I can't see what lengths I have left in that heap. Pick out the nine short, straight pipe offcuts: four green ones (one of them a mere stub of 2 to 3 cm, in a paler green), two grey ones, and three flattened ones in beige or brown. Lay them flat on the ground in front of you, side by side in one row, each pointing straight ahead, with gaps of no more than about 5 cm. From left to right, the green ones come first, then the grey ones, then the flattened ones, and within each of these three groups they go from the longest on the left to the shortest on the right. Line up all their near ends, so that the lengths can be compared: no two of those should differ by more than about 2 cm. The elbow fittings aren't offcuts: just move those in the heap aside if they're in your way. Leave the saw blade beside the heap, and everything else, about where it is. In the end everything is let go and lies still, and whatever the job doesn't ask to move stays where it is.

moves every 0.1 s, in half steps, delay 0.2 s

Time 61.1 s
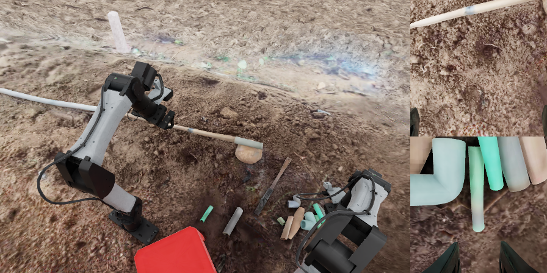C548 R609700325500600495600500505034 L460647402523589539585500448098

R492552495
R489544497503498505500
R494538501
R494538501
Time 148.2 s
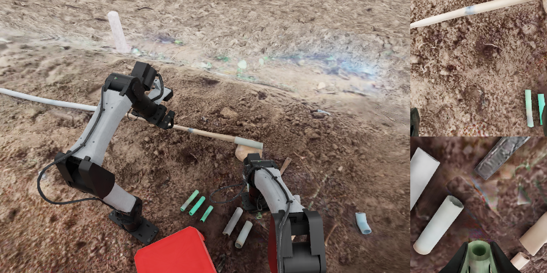C548 R544701338515599494599486506018 L460647402523589539585500448098

R422496495509548511500
R431496494506540510500
R427500495506542510500
R422506498506546510500
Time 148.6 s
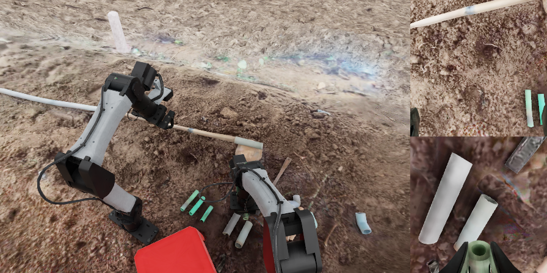C548 R535702337511599494599489490018 L460647402523589539585500448098

R429506498503540510500
R426514497503542510500
R424518501506546510500
R430516500505540509500
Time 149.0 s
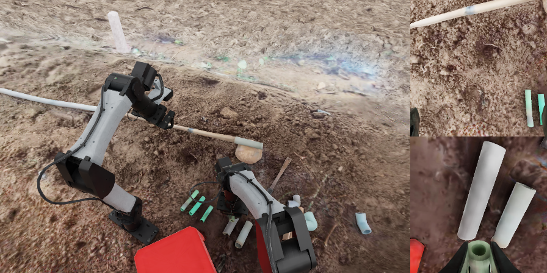C548 R523704336506600495596492472018 L460647402523589539585500448098

R439530492501540509500
R448540494501538509500
R458536492500530507500
R474534492499522505500
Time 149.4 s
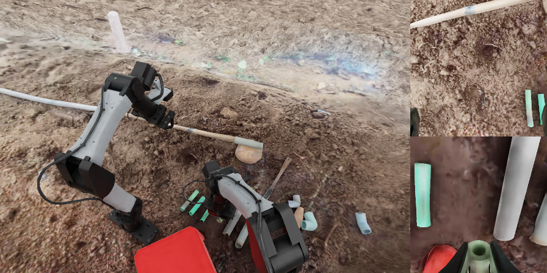C548 R514708337502600498591497458018 L460647402523589539585500448098

R484530496500516504500
R490530494499512503500
R491522493498508501500
R491516496
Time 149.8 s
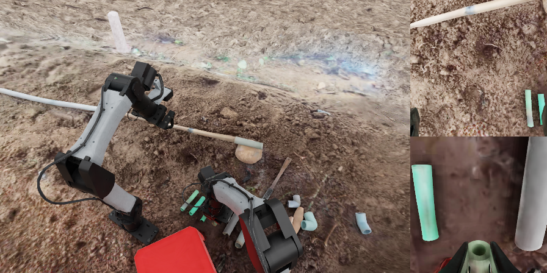C548 R510715336500600498586498448018 L460647402523589539585500448098

R490514499
R492514498
R491516496
R491510496
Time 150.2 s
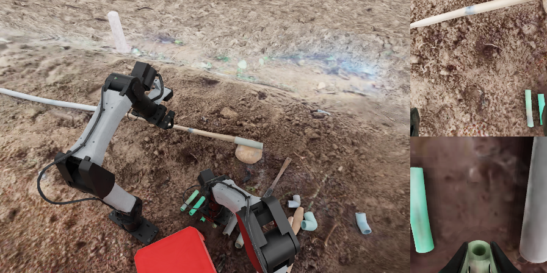C548 R510718336501600497585498447018 L460647402523589539585500448098

R491510496
R492510498
R492508498
R492504498
